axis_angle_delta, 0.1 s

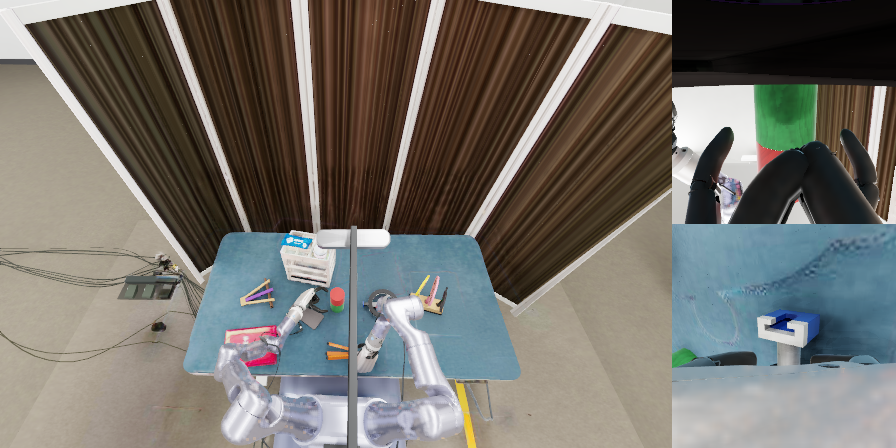R 241 -66 36, 50 11 -86, -86 7 -50, 42, tips -16 93 119, -32 123 143, -31 74 86, -43 74 67, -58 71 57. L 453 80 58, 1 -98 -18, 100 1 0, 85, tips 27 78 136, 43 148 145, 34 77 77, 47 83 63, 62 81 51. Camera -63 18 1289, 62 2 -79, 3 -100 0

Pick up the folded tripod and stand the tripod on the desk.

right position: 0.3 0.1 -0.7; rotation: -0.19 0.83 -0.52 0.2; gripper: 3.9; index: 0.0 0.0 0.0
left position: 0.0 0.0 0.0; rotation: -0.52 -0.07 0.85 0.1; gripper: 9.0; thumb: 0.0 0.0 0.0; index: 0.0 -0.1 0.0
